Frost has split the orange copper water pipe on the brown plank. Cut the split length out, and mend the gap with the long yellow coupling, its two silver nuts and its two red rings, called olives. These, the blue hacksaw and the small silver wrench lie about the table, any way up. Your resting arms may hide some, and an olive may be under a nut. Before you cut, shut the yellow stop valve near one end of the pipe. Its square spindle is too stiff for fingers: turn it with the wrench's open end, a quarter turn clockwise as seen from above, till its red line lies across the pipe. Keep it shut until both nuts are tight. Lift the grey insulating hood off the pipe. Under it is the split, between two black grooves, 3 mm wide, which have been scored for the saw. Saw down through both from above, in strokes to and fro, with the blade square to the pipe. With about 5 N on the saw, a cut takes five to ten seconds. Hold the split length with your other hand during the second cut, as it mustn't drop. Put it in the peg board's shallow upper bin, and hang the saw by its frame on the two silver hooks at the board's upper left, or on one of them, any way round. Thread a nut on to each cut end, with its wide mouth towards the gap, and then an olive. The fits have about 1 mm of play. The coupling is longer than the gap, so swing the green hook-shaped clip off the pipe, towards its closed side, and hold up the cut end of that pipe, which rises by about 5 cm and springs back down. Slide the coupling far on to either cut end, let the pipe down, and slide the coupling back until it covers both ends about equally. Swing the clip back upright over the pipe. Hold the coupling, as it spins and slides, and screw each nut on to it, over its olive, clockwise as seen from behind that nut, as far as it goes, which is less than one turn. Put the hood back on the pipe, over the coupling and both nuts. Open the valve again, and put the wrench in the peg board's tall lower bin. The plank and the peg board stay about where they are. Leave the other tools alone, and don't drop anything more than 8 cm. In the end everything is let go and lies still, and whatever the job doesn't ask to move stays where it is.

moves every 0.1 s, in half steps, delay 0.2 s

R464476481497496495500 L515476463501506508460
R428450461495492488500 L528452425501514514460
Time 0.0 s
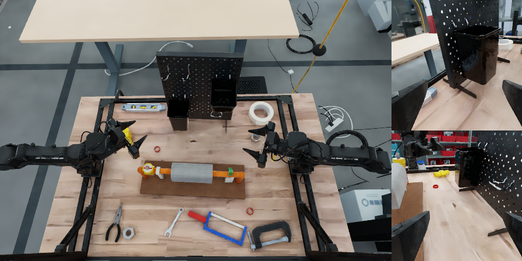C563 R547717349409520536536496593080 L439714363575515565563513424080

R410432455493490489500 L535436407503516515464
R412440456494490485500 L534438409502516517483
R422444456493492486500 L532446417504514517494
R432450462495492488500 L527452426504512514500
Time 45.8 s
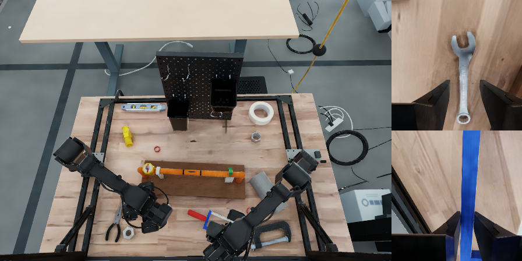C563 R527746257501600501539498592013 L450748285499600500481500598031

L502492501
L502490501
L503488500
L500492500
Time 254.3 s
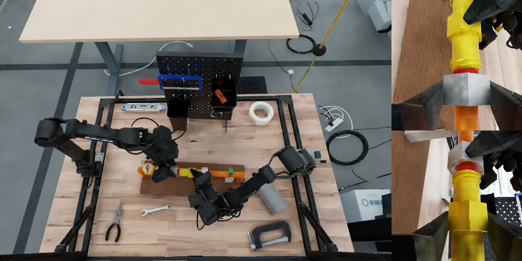C563 R491727320440511580501401515037 L476728318556573460493456410042

L503498497459502503490
L503500497459502505490
L504500498459502505490
L504498498458502504490
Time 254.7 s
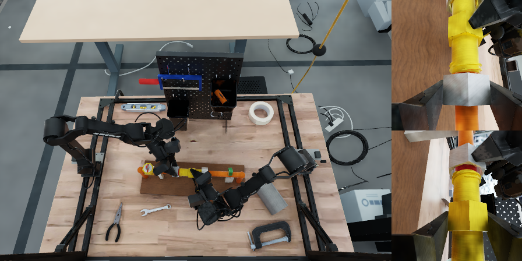C563 R491727320440511580501401515037 L477728317555559441494433426042

L503498497459502503490
L504500498475500502490
L506502499492500501490
L506500499
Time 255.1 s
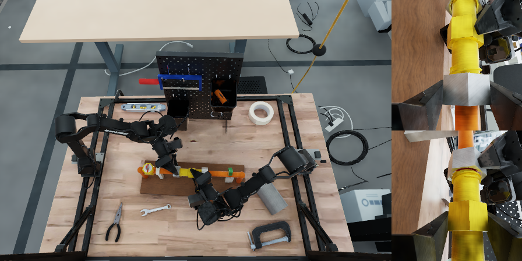C563 R491727320440511580501401515037 L478727317553542427496415448042

L504500501
hold
hold
hold
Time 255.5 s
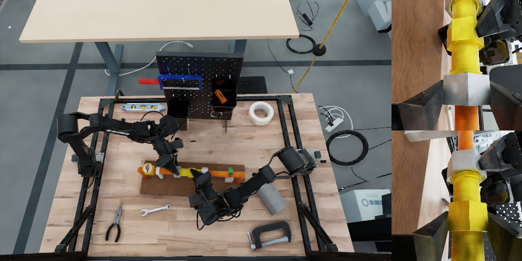C563 R491727320441511580501401515037 L479727317553541426496414449042

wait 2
R500502503484500500490 L500502500516498500490
R501504506470500501490 L502504501533498498490
R499502504461500504490 L504502501541498497490
R499504504462500502490 L502502501541498497490
R499502502462500502490 L503502503541498497490
R500502503462500502490 L503502503542500496490
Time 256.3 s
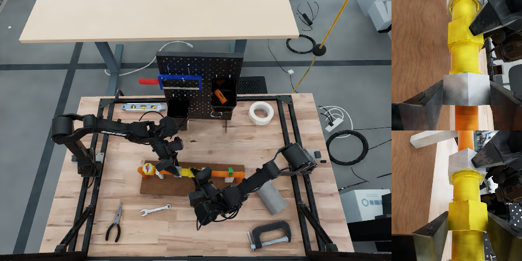C563 R491728320440526576503406534037 L479728317554555437495427432042

R500504503462500502490 L502502501542500496490
R499502502462500502490 L502502501539498496490
R499502502462500502490 L503502503539498496490
R499502502462500502490 L502502501541498497490
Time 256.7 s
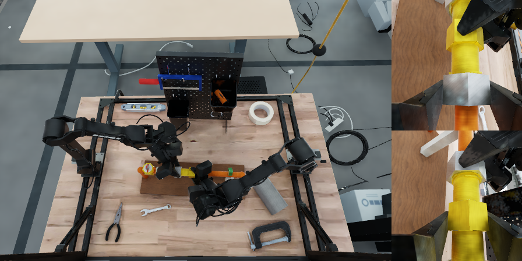C563 R491728319439544566504418558037 L479728317555570455494449414042

R499502502462500502490 L503500503541498497490
R500502500462498502490 L502500501539498496490
R500504503462500502490 L502500501539500496490
R500504503462500502490 L503500503541500497490
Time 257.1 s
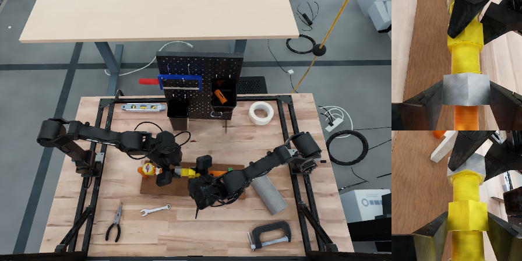C563 R491728319439559553505437577037 L479728318557579476494475403042

R499502502462500502490 L502502501541498497490
R500500500462498502490 L500502503541498497490
R502502501462500502490 L502500504539498496490
R500502500462500502490 L500500503539498496490
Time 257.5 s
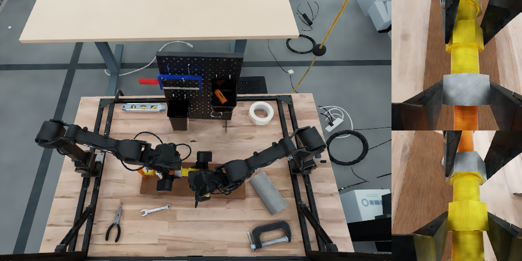C563 R491729318437570535506460591037 L480728319558581499493504400042

R500502500462500502490 L500502503541498497490
R500502503462500502490 L503500503541500497490
R500502500462500502490 L503500503541500497490
R500502500465498502490 L500500503541498497490
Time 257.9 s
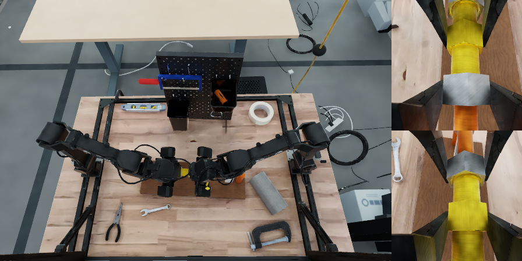C563 R491729318436575515507486599037 L480728319560577522494532405042

R500500503470500501490 L499500502533498498490
R502502501476500501490 L500500500524500499490
R500502500482500500490 L500500503521500499490
R502502501482500500490 L500500500520500498490
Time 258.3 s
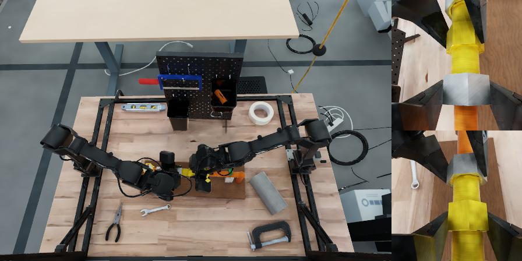C563 R491729317435576497507510599037 L480728320561568540494555416042

R502504501482500500490 L500500500520500498490
R502504501482500500490 L500502500521500499490
R502502501482500500490 L502500501521500499490
R500500503480500499490 L502498501523498498490
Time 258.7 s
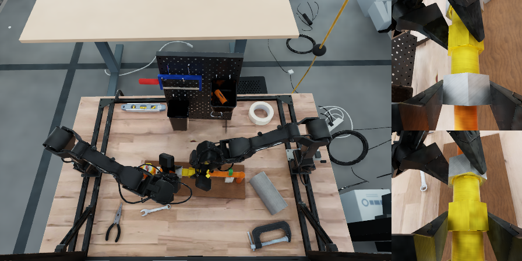C563 R491729317434574487507523597037 L480728320562561549494566425042

R500502500480498499490 L499500502521498499490
R500502503480500502490 L500500500520500498490
R502504501480500502490 L500500500520500498490
R502504501482500500490 L500502500521500499490
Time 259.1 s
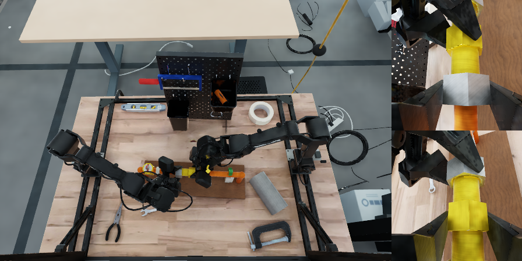C563 R491728317433571477507536593037 L480728320562553558495577436042

R501504498482500500490 L499500502521500499490
R500500500482500500490 L499500502521500499490
R502504501480500499490 L500500500521500499490
R500502503480500499490 L500502500521500499490
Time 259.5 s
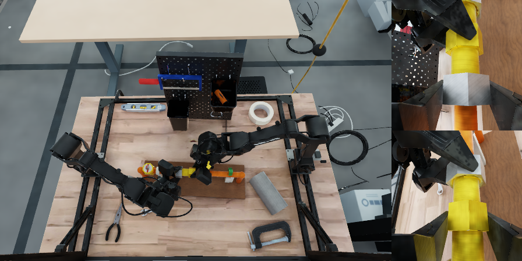C563 R491728316432566468506549587037 L480728320563543565496585448042

R500500500480500502490 L500500500521500499490
R500502500482500500490 L500502500521500499490
R500502500484500500490 L500502500516500500490
R500500500500500500490 L500500500500500500490
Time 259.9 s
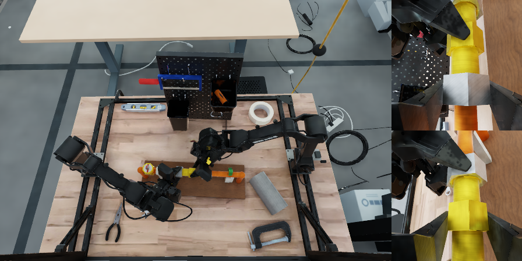C563 R491728316432561459506560580037 L481727320563532571497592460042

R500500500500500500490 L500500500500500500490
hold
hold
hold
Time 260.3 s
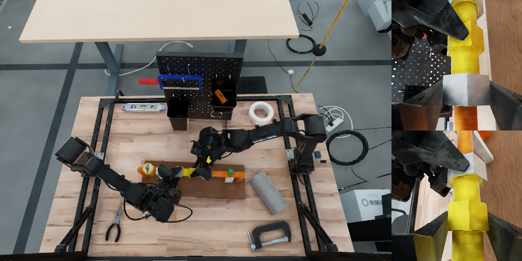C563 R491728316432559457506563577037 L481727320563530572498593464042

hold
R499500502500500500528 L499500502502500501517
R500502500500500500528 L499500502502500501517
R500498500500500500522 L500500500500500500513
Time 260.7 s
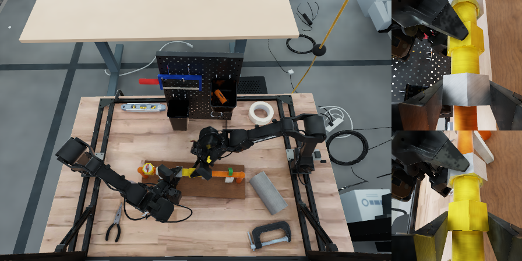C563 R491728316432559456505563577039 L481727321563529572498593464043

R502500501500500500505
hold
hold
hold
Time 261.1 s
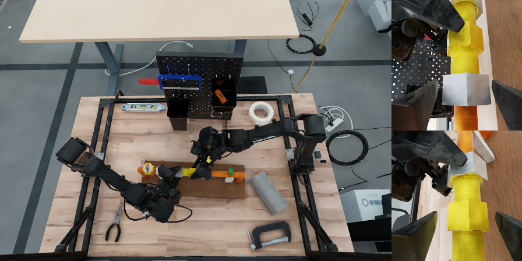C563 R491728316432559456506564577063 L481727321563529572497594465057

R501492508 L499498489
R500480516 L498492477
R501476521 L497490472
R501476521 L499490473
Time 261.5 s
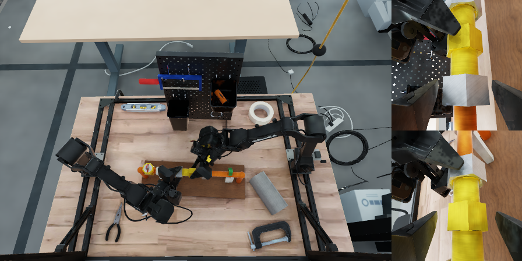C563 R491727317432559456506564577063 L481727319563529572497594465057

R502478520 L497488472
R500476518 L497488472
R500482516 L498492480
R511488506501508486516 L494500482502510507500
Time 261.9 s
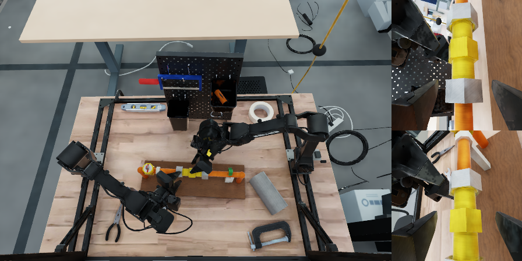C563 R491723321432559456506564577063 L480725313563529572497594465057

R519488495500512472516 L488506480506522515500
R524484493502516466510 L483508476508528519500
R524486496502516466500 L482508475509528520500
R527488496504516467500 L482508478509528518500
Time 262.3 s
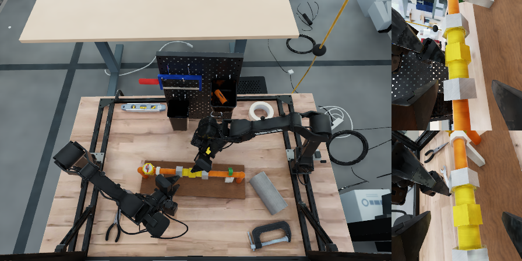C563 R494720321437567460517562576078 L479725309568532566488594468057

R525486498504516467500 L483510476512530517500
R527488496505516468500 L483510476513530519500
R525486495505516468500 L483506476513530519500
R525488495506518471500 L482506475513530519475
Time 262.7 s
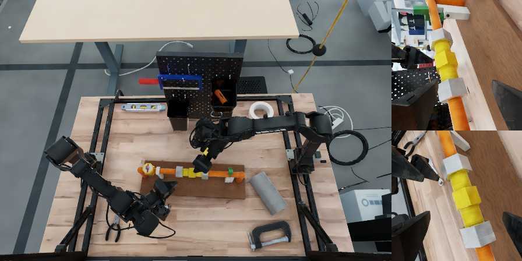C563 R499716320451581468539554575079 L475726304575537555470593479057

R525488495506516471500 L483506476514530517475
R527488496507516472500 L483508476516530518483
R527486496509516474500 L483510476518530520500
R525486495509516476500 L483508476518530520500
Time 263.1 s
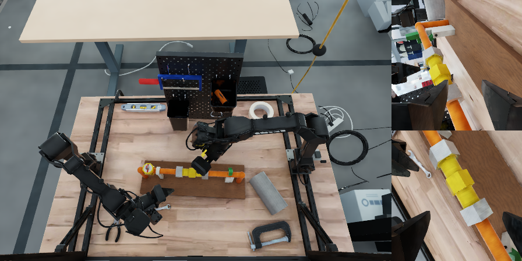C563 R504714319465591476557541572079 L472728299580543542455589495034

R525486495509514476500 L482508475519532521500
R527490496509514476500 L482508478519532521500
R527490496509514479500 L484510479519530521500
R528492494510512482500 L484508479518530522500
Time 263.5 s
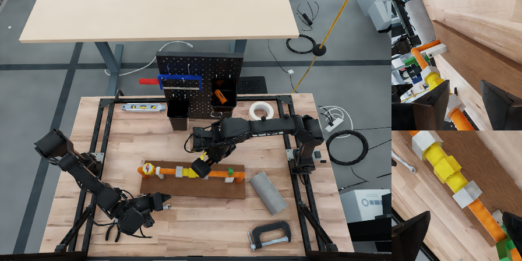C563 R510711317479597484569526568079 L469729295581550530444581516032

R528494494511512483500 L484506479518530522500
R528496494510512485500 L484506479518530522500
R528500494510512485500 L484508479518530522500
R528502494510512488500 L482508480518530525500
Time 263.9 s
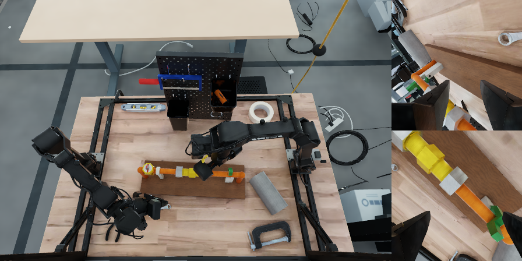C563 R515709316491599493577512563079 L465731290578560520437568538032

R529508493512510489500 L483510483518528525500
R528508494512510492500 L483510483517528524500
R527508496512508492500 L483510486515530526500
R525512495511508493500 L480512489515530526500
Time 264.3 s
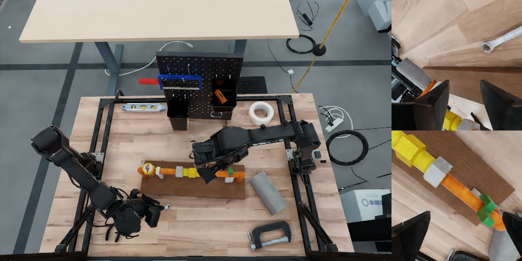C563 R521709315499600500582501557079 L462733287570571513437552558032

R525512495511508496500 L480512489515530526500
R527512496510508498500 L481514492514528527500
R524512496511506499500 L479516493514528527500
R525514495512506502500 L483512499511524522500
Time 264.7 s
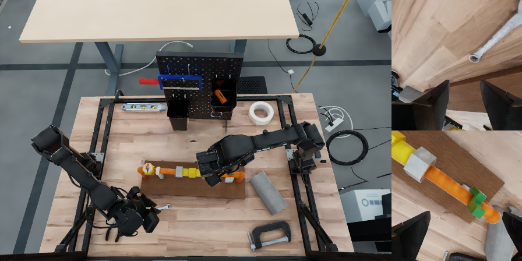C563 R526711313503600508585493553079 L458735284558581508442534574032

R525514495510506503500 L487512500508520519500
R525514495510506503500 L490510500507518516500
R524512493512502505500 L490510500506516515500
R524512493512502507500 L490506500505514512500
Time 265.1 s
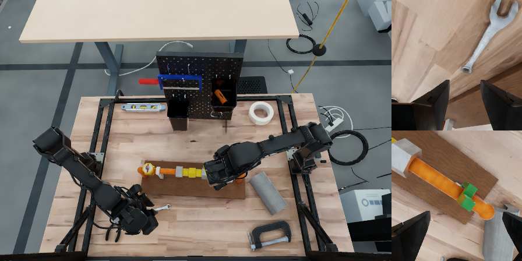C563 R531714312502599515587490549079 L455738284545589506450520584032

R525512495511502509500 L490506502504512514500
R524512493509502508500 L490506500504512514500
R522512495510500510500 L492508501504512514500
R524514496510498513500 L492508501504514511500
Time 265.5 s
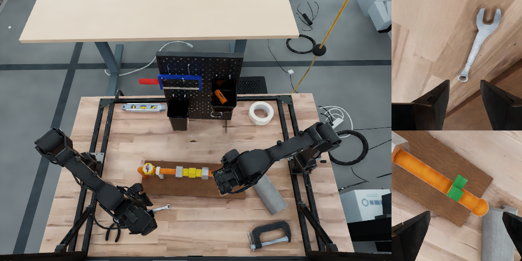C563 R536716311498597523588491547079 L453739284537593505457513589032

R525514495511498515500 L493506502504514511500
R522512495510500513500 L493506502504512511500
R524510493508500509500 L490508502504512514500
R525512495505500507500 L492506501504512514500
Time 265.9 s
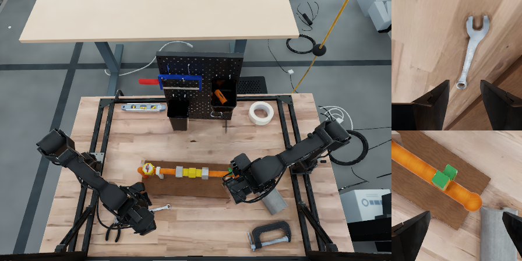C563 R541719310489595529588495548079 L452740285530595504464507593032

R525514495505498507500 L492508501504512514500
R524512493 L492506501503512513500
R524512493 L490508502503512513500
R525512492 L494504501501508508500
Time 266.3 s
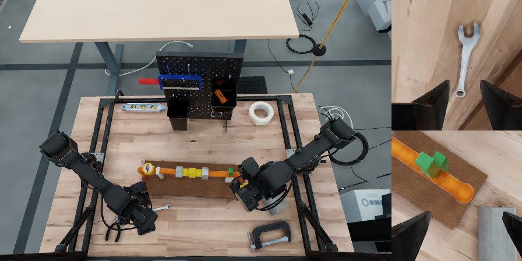C563 R546721308484593533587498549079 L450742285521598505471501596032

R526514493
R526512493
R525512492
R525512492
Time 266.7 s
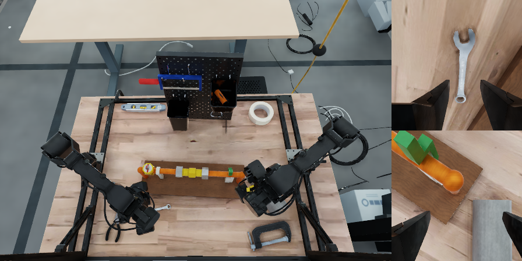C563 R551723307483593533587498549079 L449742285516599505476499597032

R526514493
R526512493
R524512493
R524512493
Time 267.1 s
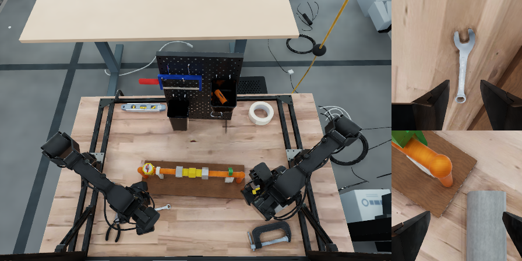C563 R556726305483593534587498549079 L449742285516599505476499597032

R522512495
R521510494
R518508494
R518508494
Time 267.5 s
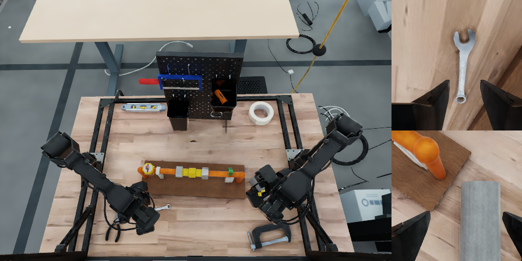C563 R561728304483593534587498549079 L449742285516599505476499597032

R517508496500500497500
R514508496
R514506496
R510504498
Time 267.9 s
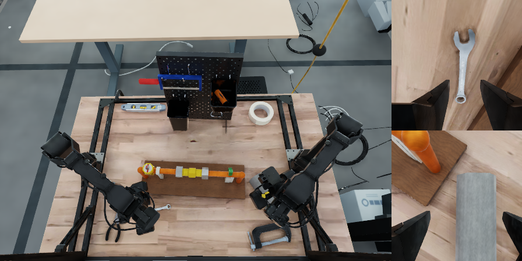C563 R564730303483593533587498549079 L449742285516599505476499597032

R507504498
R508504499
R510504498
R510504498
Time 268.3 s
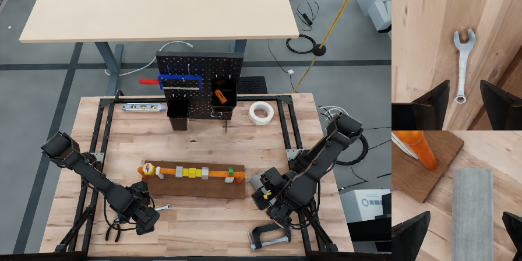C563 R566730302484593534587498549079 L449742285516599505476499597032

R507504498
R507504498
R504502498
R504502498
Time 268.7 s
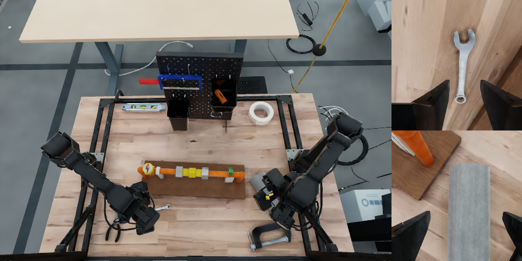C563 R568731302484593534587498549079 L449742285516599505476499597032

R504502498
R507504498
R508504499
R507504498
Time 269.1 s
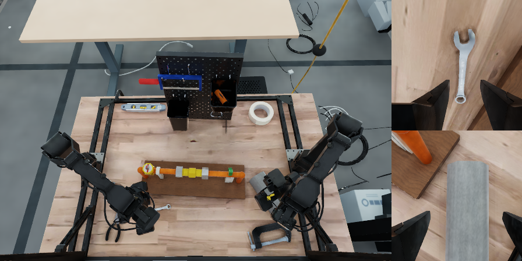C563 R569732301484593534587498549079 L449742285516599505476499597032

R507504498
R507504498
R504502498
hold
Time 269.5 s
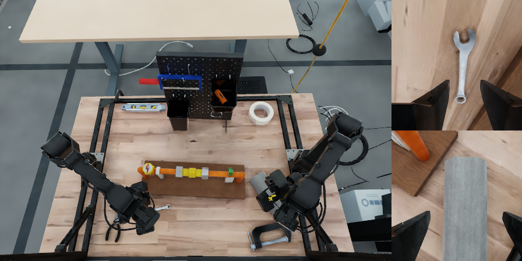C563 R570733301483593533587498549079 L449742285516599505476499597032

hold
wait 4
R500512500 L500512500
R502524501 L500524500
R500528503 L500528500
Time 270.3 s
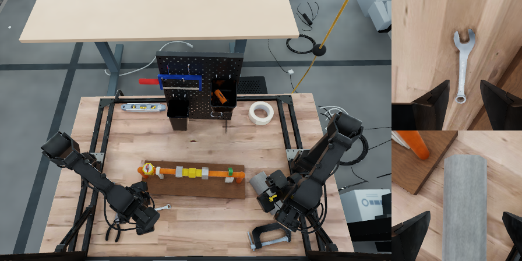C563 R571733301483593533587498549079 L449743285516599505476499597032

R500528500 L502526501
R498526499 L500526500
R500528500 L500528500
R500530500 L501526498
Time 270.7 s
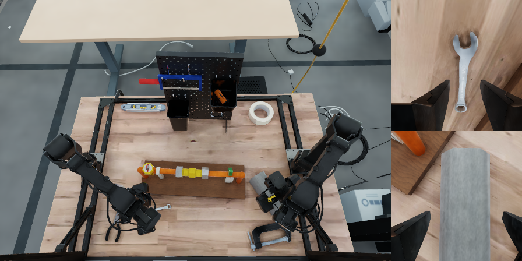C563 R571738301483593533587499549079 L449748285516599505476499597032

R498528499 L500526500
R500526500 L499524502
R498522499 L500514500
R500522500 L500504500
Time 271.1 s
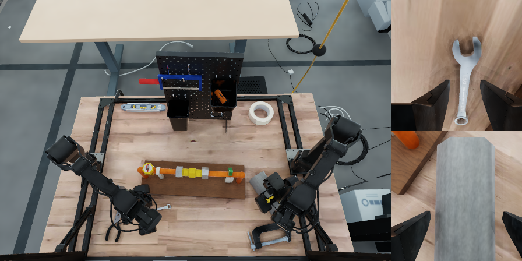C563 R571744301483593533587498549079 L449753285516599505476499597032

R498516499
R500510500
hold
L500500500500500500468
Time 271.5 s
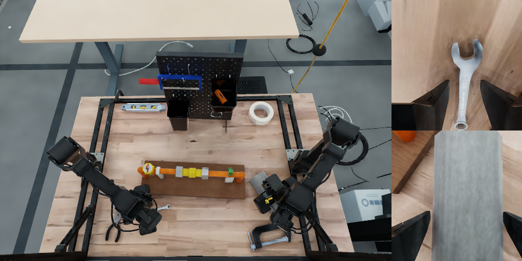C563 R571748301483593533587499549079 L449754285516599505476499597032

L501500498500502500468
L503500500500500500481
L500500500500500500489
L500500500500500500489
